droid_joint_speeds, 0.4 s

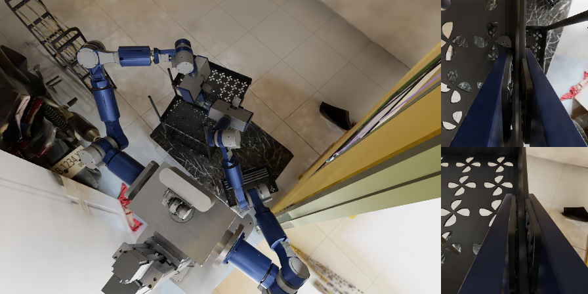R joints -50 135 50 -80 -37 91 30, 490 112 593, 81 15 -56, 18 -98 -1, 4. L joints -57 64 39 -95 -145 75 33, 406 242 595, 2 -17 -99, -98 -18 1, 4. Camera -4 -144 1664, 25 18 -95, 58 -81 0

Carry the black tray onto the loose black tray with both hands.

[0.05, 0.01, 0.04, 0.06, -0.15, 0.07, 0.13, 1.00, 0.16, 0.16, -0.06, 0.34, -0.03, 0.11, 0.28, 1.00]
